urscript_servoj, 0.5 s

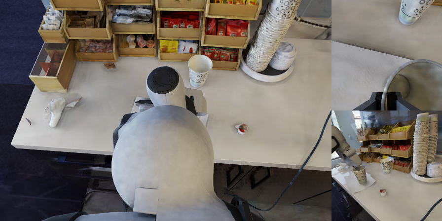R joints -3 -21 6 -168 -13 162 58, 377 13 114, 25 -10 -96, 1 -99 10, 2. Camera -6 4 804, 49 5 -87, 9 -100 0
servoj([-0.0583, -0.3580, 0.1006, -2.9372, -0.2270, 2.8245, 1.0058])
rq_move(248)

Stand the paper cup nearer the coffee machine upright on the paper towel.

servoj([-0.1007, -0.3290, 0.1357, -2.9380, -0.2746, 2.8533, 1.0595])
rq_move(243)
